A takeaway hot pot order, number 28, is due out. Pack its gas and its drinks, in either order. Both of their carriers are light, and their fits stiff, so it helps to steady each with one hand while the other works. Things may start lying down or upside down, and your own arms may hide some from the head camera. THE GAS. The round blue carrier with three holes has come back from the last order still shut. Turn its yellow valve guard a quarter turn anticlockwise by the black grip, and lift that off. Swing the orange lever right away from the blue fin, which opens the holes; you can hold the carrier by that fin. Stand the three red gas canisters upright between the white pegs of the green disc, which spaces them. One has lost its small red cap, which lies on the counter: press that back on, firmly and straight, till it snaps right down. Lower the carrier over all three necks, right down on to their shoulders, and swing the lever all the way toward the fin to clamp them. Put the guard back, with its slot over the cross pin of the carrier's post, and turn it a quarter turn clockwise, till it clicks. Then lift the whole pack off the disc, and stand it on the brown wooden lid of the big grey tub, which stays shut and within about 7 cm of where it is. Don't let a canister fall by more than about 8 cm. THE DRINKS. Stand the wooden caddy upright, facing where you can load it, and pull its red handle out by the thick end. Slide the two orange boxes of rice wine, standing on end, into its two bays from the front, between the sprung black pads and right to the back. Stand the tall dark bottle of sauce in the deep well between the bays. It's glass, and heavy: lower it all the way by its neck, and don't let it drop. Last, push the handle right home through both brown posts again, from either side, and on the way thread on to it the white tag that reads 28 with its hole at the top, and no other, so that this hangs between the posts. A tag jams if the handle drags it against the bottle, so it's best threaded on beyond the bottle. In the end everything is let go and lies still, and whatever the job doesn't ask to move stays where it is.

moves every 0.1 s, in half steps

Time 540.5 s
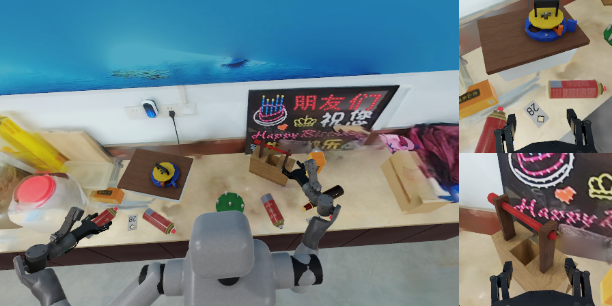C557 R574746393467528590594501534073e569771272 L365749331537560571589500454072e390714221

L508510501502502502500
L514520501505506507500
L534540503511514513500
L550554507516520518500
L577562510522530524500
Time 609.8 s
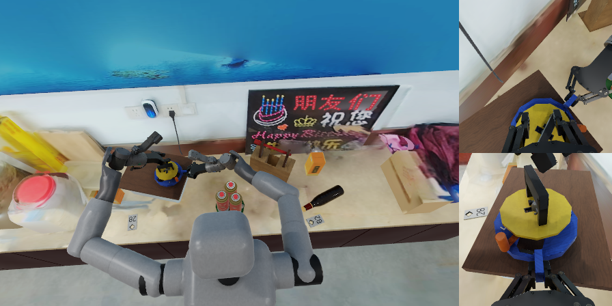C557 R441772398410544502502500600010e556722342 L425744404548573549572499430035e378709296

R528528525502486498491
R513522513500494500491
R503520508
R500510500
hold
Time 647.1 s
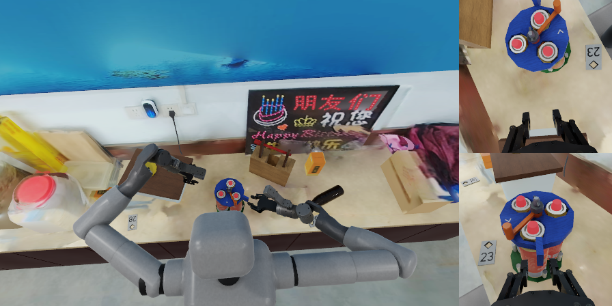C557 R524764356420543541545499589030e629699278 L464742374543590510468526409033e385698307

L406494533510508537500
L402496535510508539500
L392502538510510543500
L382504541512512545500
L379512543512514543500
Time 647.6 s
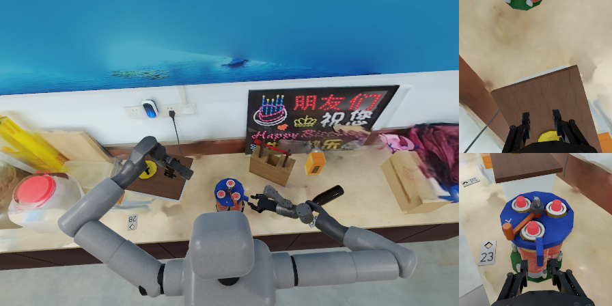C557 R524764356420543541545499589030e629699278 L440743382512598515451519415033e387679305

L384518541510516541500
L388526539508518539500e504486498
L389530542509520535500
L391538544511524533500
L395544544511528529500
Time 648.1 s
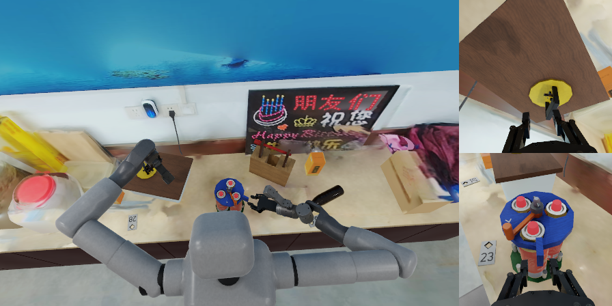C557 R524764356420543541545499589030e629699278 L410750394482594527431507428033e387677304

L410550538508528523500
L420548534508526519500
L437542528509522513500
L450538521507518509500
L466526515506512505500e485532490
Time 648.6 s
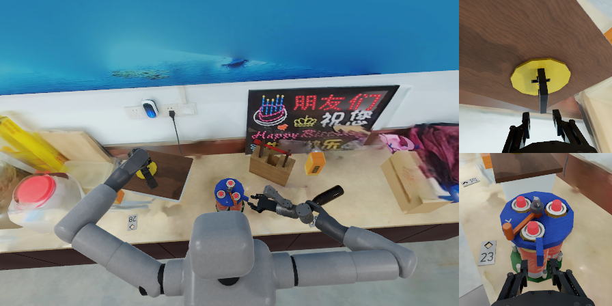C557 R524764356420543541545499589030e629699278 L391761404474587541415499448033e384683302

L477518508504508502500e487530493
L491508505
hold
hold
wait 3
L499510506
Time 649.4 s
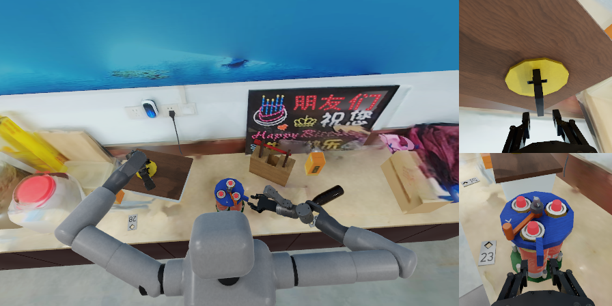C557 R524764356420543541545499589030e629699278 L389763405475587543413500450033e382686300

L497522510500498500500
L494532516
L490540517
L491534513
L493526509
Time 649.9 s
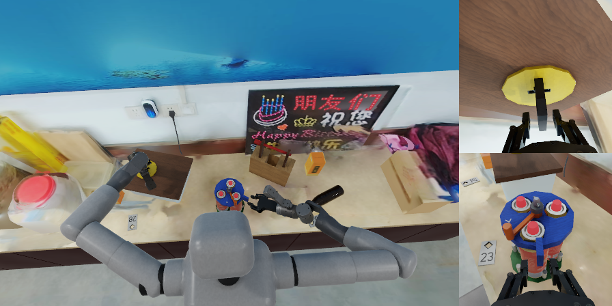C557 R524764356420543541545499589030e629699278 L387770409475587543414500449033e384688305

L497512506e501514506
L498504502e498512502
hold
hold
hold
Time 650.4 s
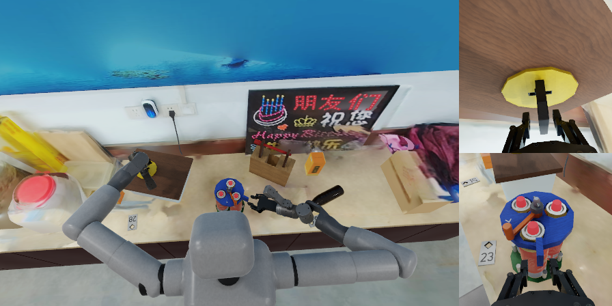C557 R524764356420543541545499589030e629699278 L387771409475587543414500449033e384690305

L500500500500500500466
L500500500500500500466
L500500500500500500479
L500502500500500500489
L500502500500500500489
L500500500500500500489
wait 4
L500488500
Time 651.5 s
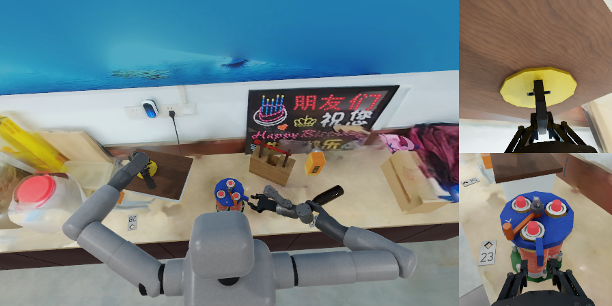C557 R524764356420543541545499589030e629699278 L387771409474587543414500449012e384690305

L500476500
L516466498498504500490
L537466496498510500490
L567466492496520500490
L590468485492526499490
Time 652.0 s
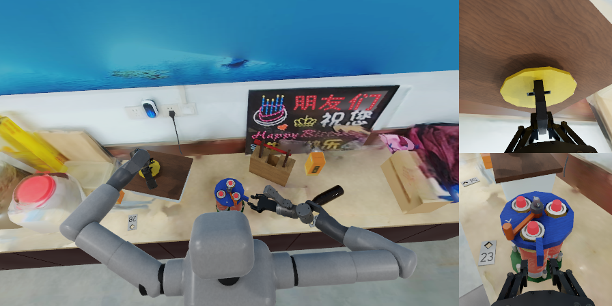C557 R524764356420543541545499589030e629699278 L395765407478588541410498457012e384687304

L610462481492530499490e502498502
L621458478494532497490e504500504
L625458472494528495490
L620458467494526497490
L624454468496524498490
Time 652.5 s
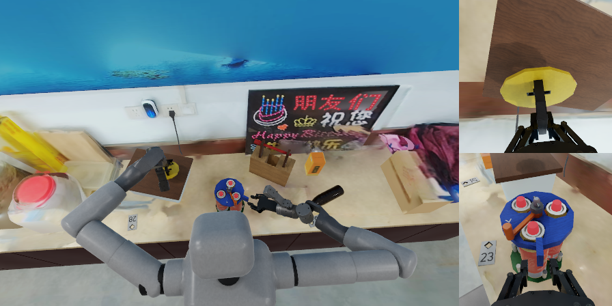C557 R524764356420543541545499589030e629699278 L424755399490592539402498480012e386684306

L620456465496522496490
L620458463498520496490e520482518
L618458459500518498490
L621464455502518496490
L619468455504516496490
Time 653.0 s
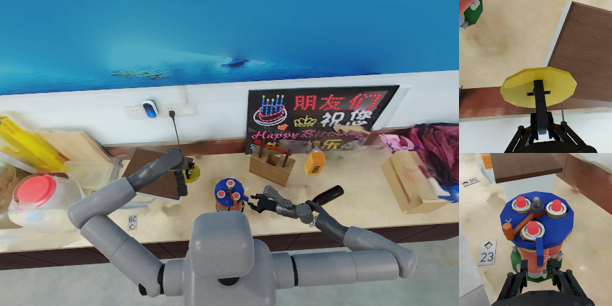C557 R524764356420543541545499589030e629699278 L454746389500592538400502495012e392678311

L619474451506516499490
L621480449508516499490
L620490447510518501490
L620496447510520501490e561460530
L609504450510520503490e566458528
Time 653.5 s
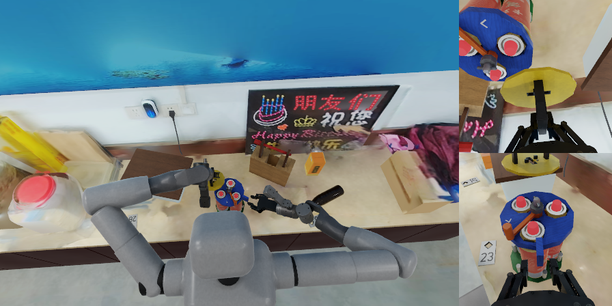C557 R524764356420543541545499589030e629699278 L484743376507589545400503509012e404671319

L595510457512520505490
L578516465510518505490
L565516470508514503490
L544512478506510503490e542470504
L530508483504508502490e535464493
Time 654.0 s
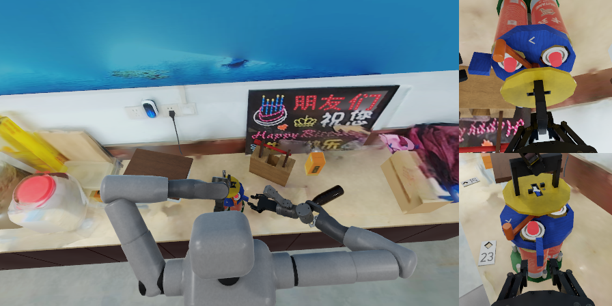C557 R524764356420543541545499589030e629699278 L500746369510586550402500520012e416666323

L509502495
hold
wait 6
L500504500
L502508498
L502516498
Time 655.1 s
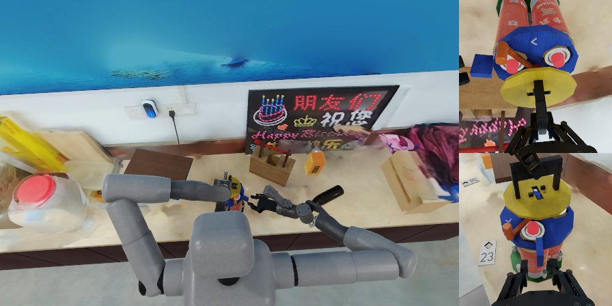C557 R524764356420543541545499589030e629699278 L501747369510585551402498521012e419664323

L500520498498502500490e509488495
L498522498e511486495
L496518502
L498518500
L500518498
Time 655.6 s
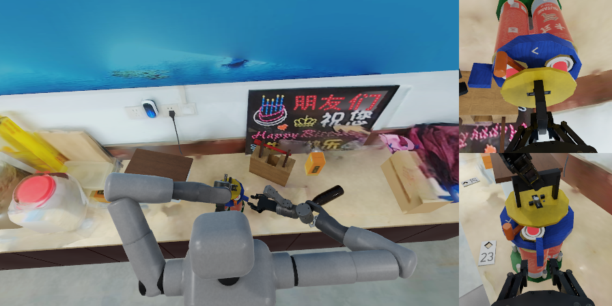C557 R524764356420543541545499589030e629699278 L501752369510586550402499522012e420663323

L500510498
L500504498
hold
hold
L500502500500508500490
L500502500500516500490
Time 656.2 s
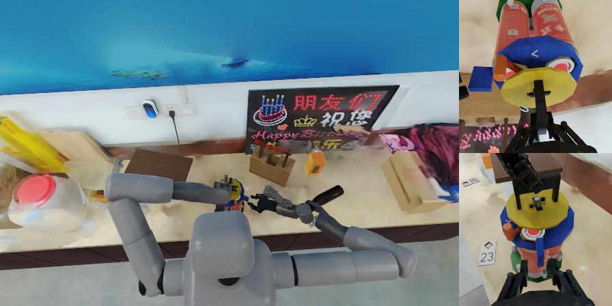C557 R524764356420543541545499589030e629699278 L501753369512586550404498526012e419663323

L498502500500530498490
L496502498498540500490
L494502497498544500490
L496502500498546500490e443534486
L494502499498546500490e445542491
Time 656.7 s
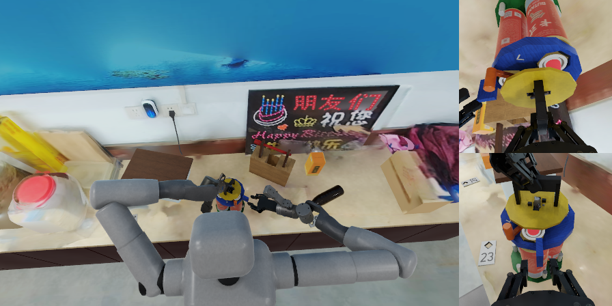C557 R524764356420543541545499589030e629699278 L501753368531586542422498562012e408668320

L498502500498546498490
L496502500498544498490
L496502502498544500490
L496502502498542500490
L496502502496538500490e483536504
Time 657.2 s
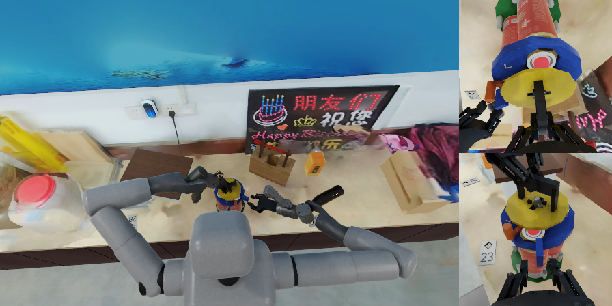C557 R524764356420543541545499589030e629699278 L502753368545586527452498588012e401675318

L496502504496536500490e491530507
L498500502498536498490
L498502502498540498490
L498502502498542500490
L497502506500544502490
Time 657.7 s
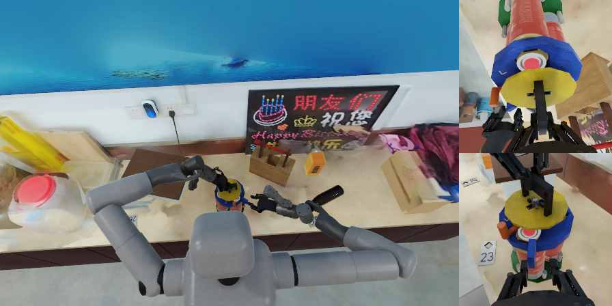C557 R524764356420543541545499589030e629699278 L501753367552585506489499599012e401678320

L495502508500546502490
L495500510500540500490
L497500510500534500490e524510520
L499502508500524500490e517512516
L501500508500514500490
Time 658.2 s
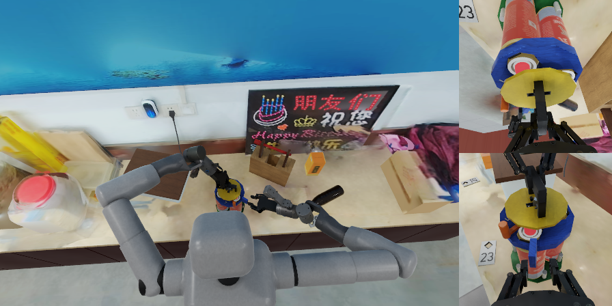C557 R524764356420543541545499589030e629699278 L501753367550586487526500597012e408678325

L497500508
L497500508
L497500506
L497500506
L499500506
L499500506
L497500506
L497500506
L497500506
L497500506
L497500506
L499500506
L499500506
L500500504
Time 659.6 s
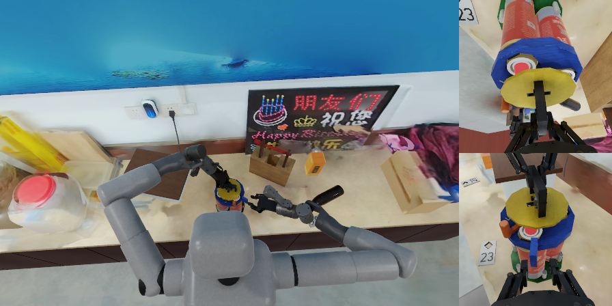C557 R524764356420543541545499589030e629699278 L501753367550586486528500596012e410678326

L500502504
hold
L500500504502506500490
L500500504502512500490
L500502502500512500490
L500502502500510500490
hold
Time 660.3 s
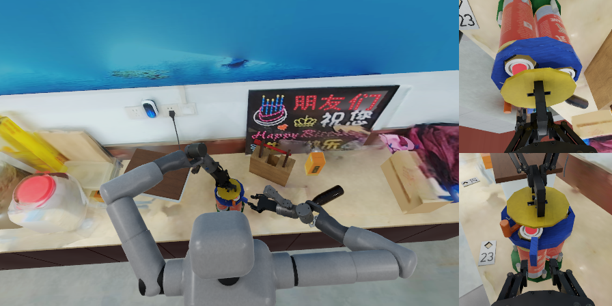C557 R524764356420543541545499589030e629699278 L501753368549586483536499593012e411678327

hold
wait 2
L504492502500500498490
L508482503500500496490
L508462503
L510442501
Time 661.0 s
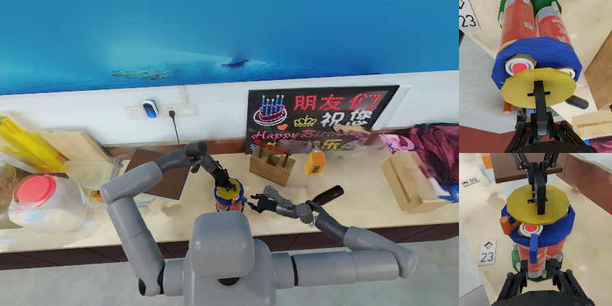C557 R524764356420543541545499589030e629699278 L500751368548586482536500593012e412677327

L512430501503502494490
L512432501503502494490
L510446499
L510458501
L510470497e505480492
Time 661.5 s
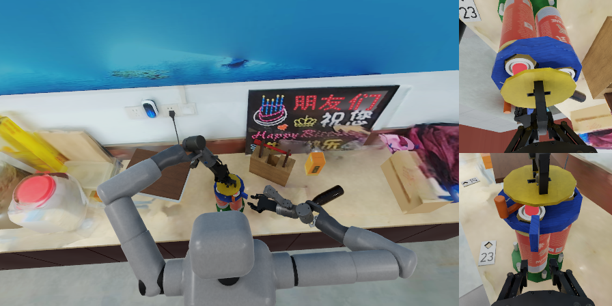C557 R524764356420543541545499589030e629699278 L501742369548586483536499593012e412674326

L510478497e505482492
L508482499
L506486499
L510484497
L510484497
L508484499
L508484499
L508484499
L508484497
